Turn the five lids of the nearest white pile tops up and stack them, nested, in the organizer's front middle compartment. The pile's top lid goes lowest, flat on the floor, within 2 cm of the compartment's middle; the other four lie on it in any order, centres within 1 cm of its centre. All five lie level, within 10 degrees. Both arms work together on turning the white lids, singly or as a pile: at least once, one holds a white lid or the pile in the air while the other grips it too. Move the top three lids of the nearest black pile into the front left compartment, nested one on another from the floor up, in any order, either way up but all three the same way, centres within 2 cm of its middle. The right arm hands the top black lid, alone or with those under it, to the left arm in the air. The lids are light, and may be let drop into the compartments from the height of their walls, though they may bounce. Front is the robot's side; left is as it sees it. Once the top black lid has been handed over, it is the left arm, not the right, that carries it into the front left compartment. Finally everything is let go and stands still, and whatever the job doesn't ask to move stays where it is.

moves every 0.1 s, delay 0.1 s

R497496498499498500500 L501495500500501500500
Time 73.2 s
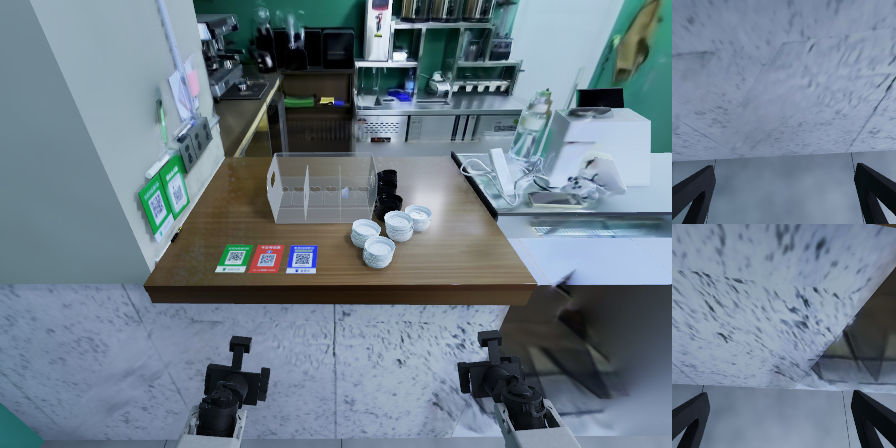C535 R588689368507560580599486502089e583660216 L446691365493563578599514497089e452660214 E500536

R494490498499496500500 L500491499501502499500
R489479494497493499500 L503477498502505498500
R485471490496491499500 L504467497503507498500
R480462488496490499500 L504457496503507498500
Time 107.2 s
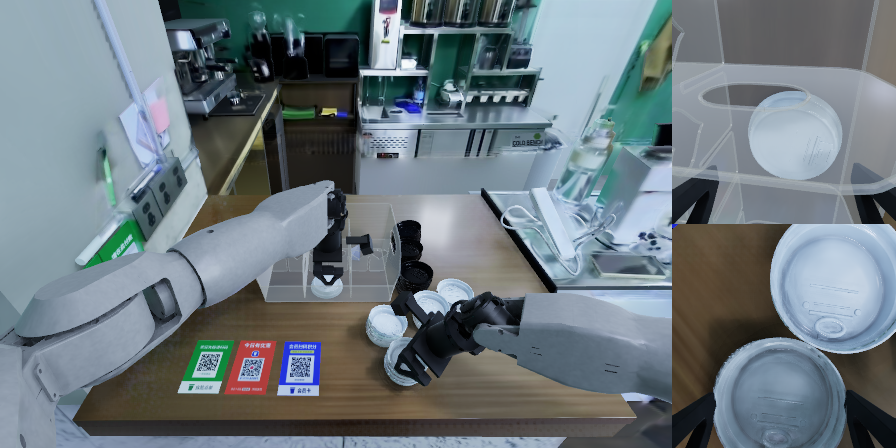C535 R541648347460586530563503577080e655579277 L501644402500599513501513401085e438582307 E500536

R500499500500500500495
R501499500500500500495
R501491502500500500506 L500494501
R501484504 L500489502
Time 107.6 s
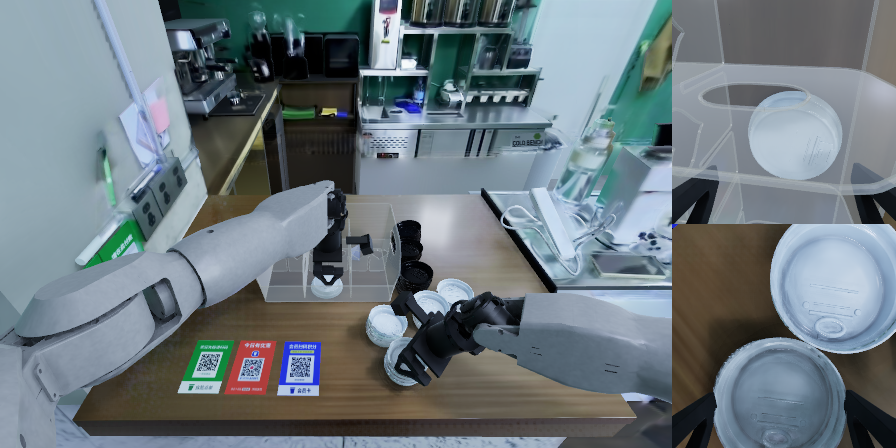C535 R541648347460586530563503577080e655578277 L501644402500599513501513401085e438582307 E500536

R501467502500500502500 L500476501
R501450503500500504500 L500466499500500498500
R496443506499500511500 L501452498503501491500
R493448508498500516500 L499446498504501485500
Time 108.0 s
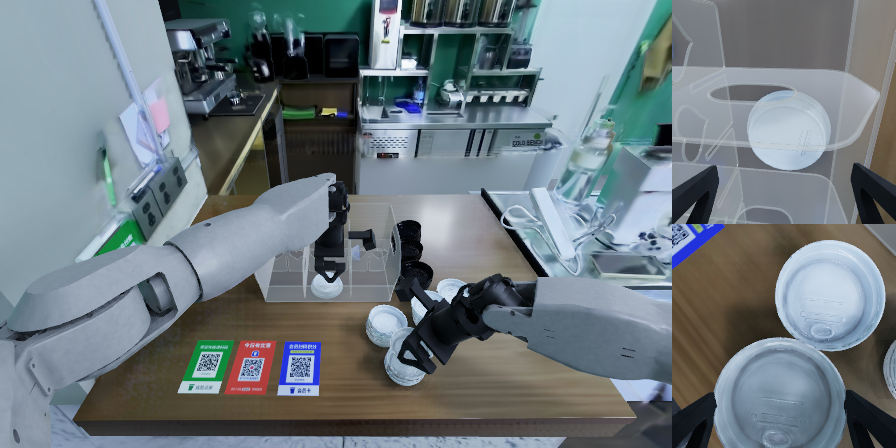C535 R541636347456585528563507577080e657575276 L503637400503599512500512401085e435580307 E500536

R487461510497501518500 L493454494504501482500
R482471513496501519500 L491465490505502482500
R477479515495500520500e495497508 L491478478504502481506
R474480516495500520500e492500510 L492488468503502481506
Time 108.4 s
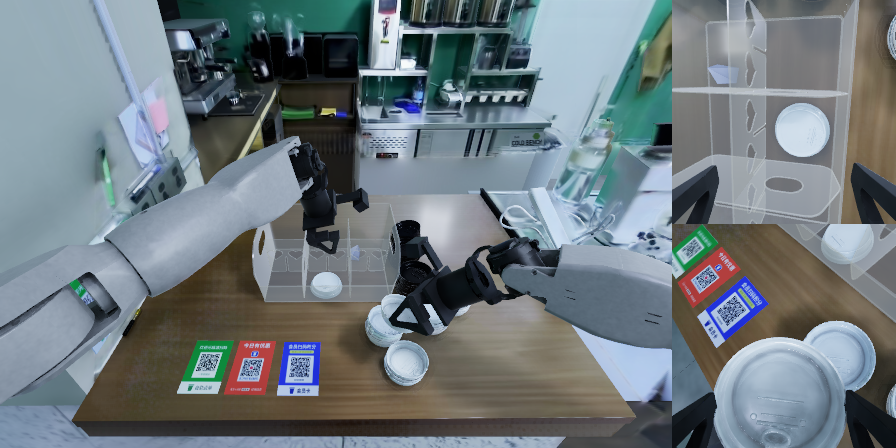C535 R534619351434571524558528577080e658572275 L503615399530593520503520402085e422580302 E500536

R474480516496500518500 L491494463502503482500
R473477518497500519500 L490494463502503483500
R483488510498500512500 L493498476501501490500e480521475
R484491509497501512500 L494495478502501488500e483521475
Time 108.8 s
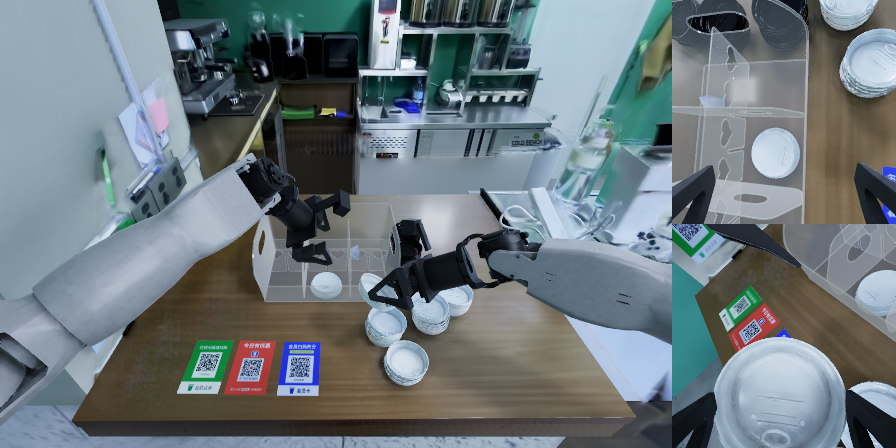C535 R524611357418553520548546575080e654574279 L501611385553582522504523403089e408589289 E500536

R479490510495500517500 L499491475504502483500
R476487513495500520500 L497488468504504480500
R477487514496500520500 L491496471503503482500
R480488510496500520500 L493498475502502482500
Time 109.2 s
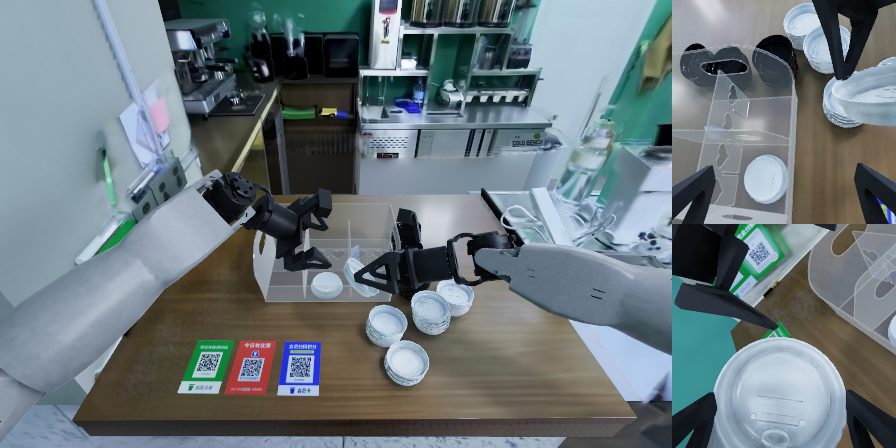C535 R515605362406529517533562571080e649580282 L500604376574562525508528404089e401599277 E500536

R482491510495500520500e484526503 L496496477503502481500
R485493508495500520500e483528501 L498496480503503481500
R485496507494500520500 L498498482503503481500
R488498504494500519500 L498499486503503481500
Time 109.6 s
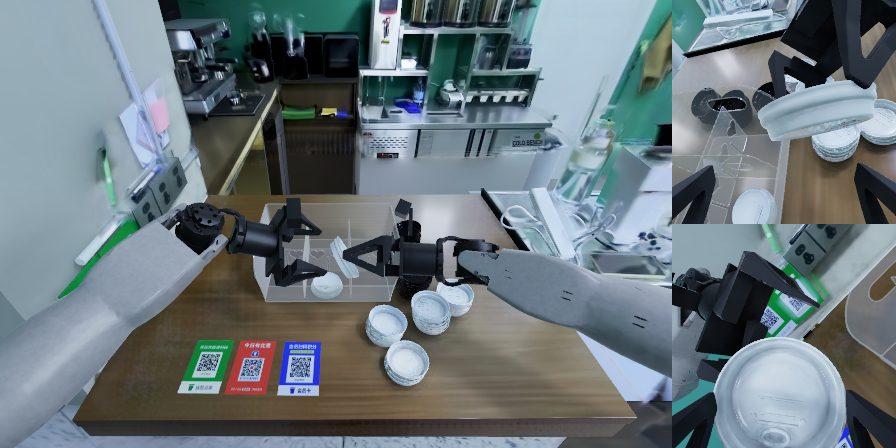C535 R510599366401505516515572568080e644588284 L500601369588540525512530406089e397606266 E500536

R490497505495500519500 L498498488503503481500
R493496504495500520500 L499498493503502481500e510525482
R494496504495501520500 L500499496503502481500e515526485
R495500501496501514500e485524495 L506502498502502485500
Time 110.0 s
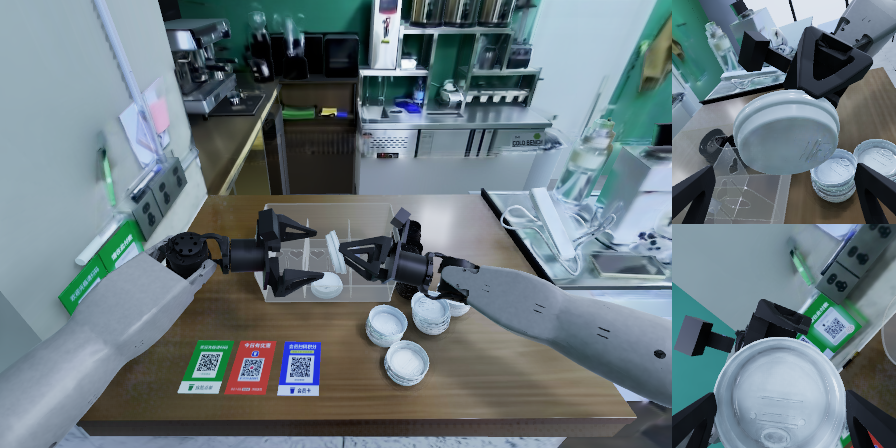C535 R506597367405475517490578562080e637598284 L498596366597509523519533408089e398614258 E500536

R497503499497500509500e488520494 L509503499501502490500
R499502499499500505500 L509501500500501495500
R500502500 L509500501
L508497502
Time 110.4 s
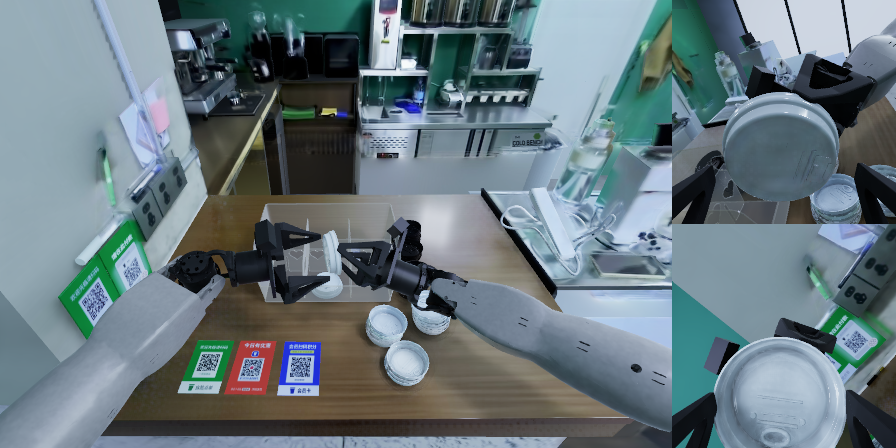C535 R505598366407468517484579559080e634604282 L501599365598500521520531407089e402620257 E500536

R501498502 L507496502
R501498501 L507497502
L507499502
L505500501
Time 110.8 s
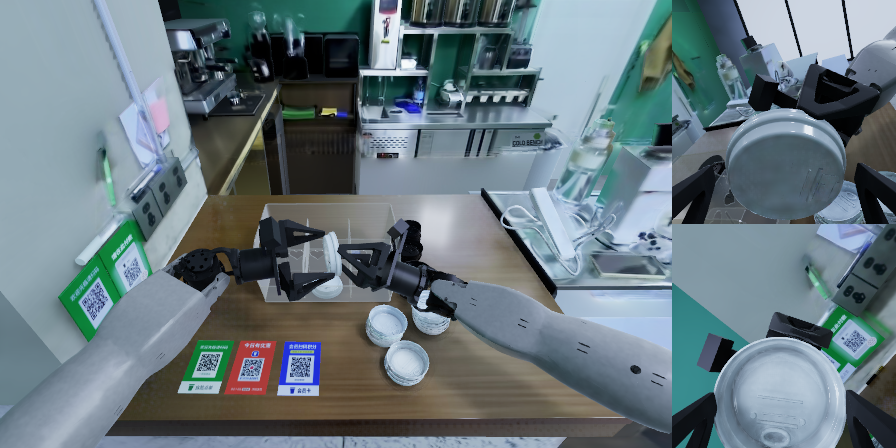C535 R505598367407468518484579559080e634605282 L504598365598500521520531407089e404620258 E500536

L502498501
L501499501
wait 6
L501499501
L502498501
L505498501
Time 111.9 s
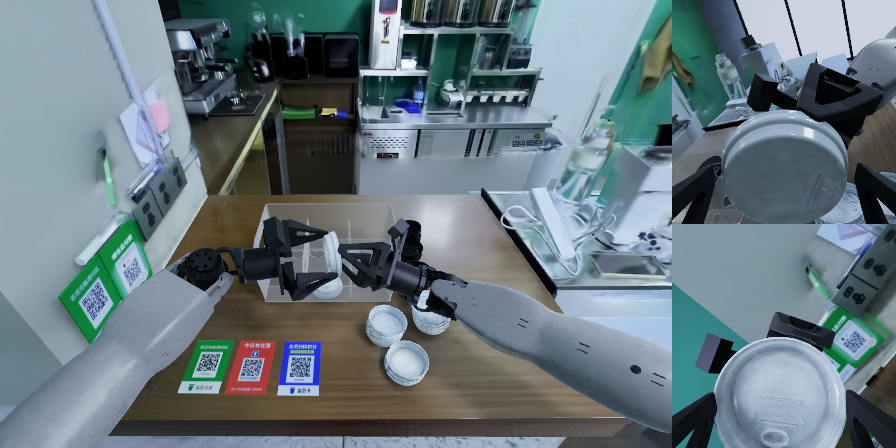C535 R505598367407468518484579559080e634605282 L504598366598500521520531407089e405620259 E500536

L507499501
L507499501
L506499501
L503498501501500500495
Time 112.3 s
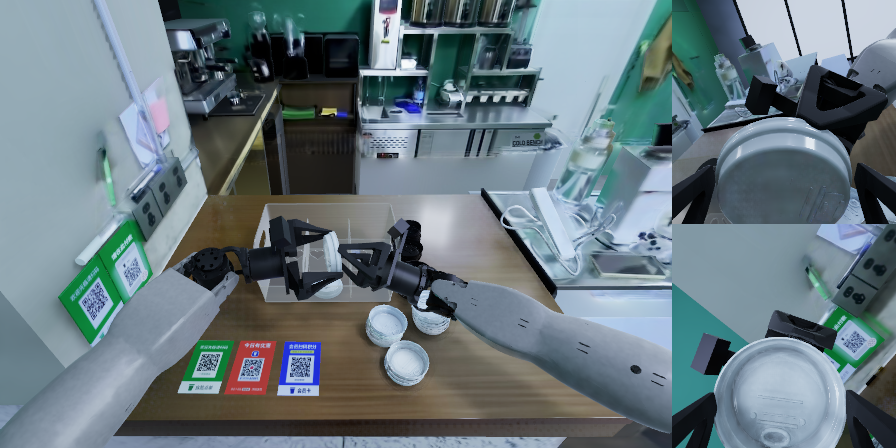C535 R505598367407468518484579559080e634605282 L507598366598500521520531407089e406621259 E500536

L501498501501500500495
L500499500500500500492
L499499500500500500492
L499499500500500500492
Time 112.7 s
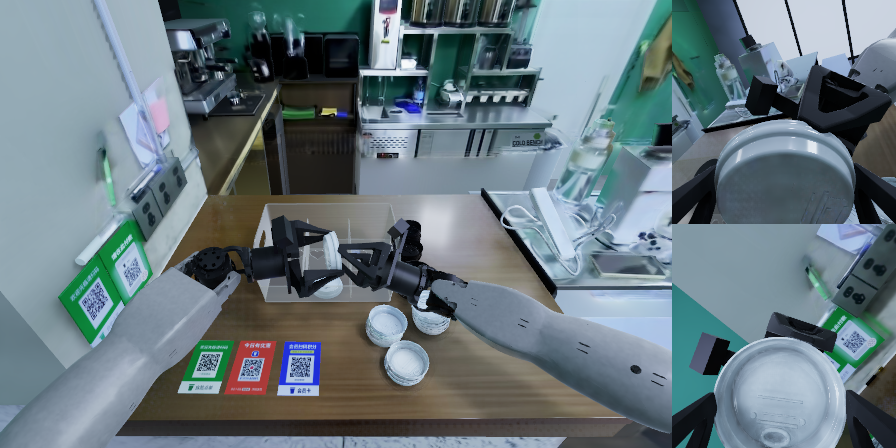C535 R505598367407468518484579559080e634605282 L507598367598500521520532407081e406621260 E500536

L499499500500500500492
L500498500500500500495
L500499500500500500495
R500499500500500500514 L500499500500500500506
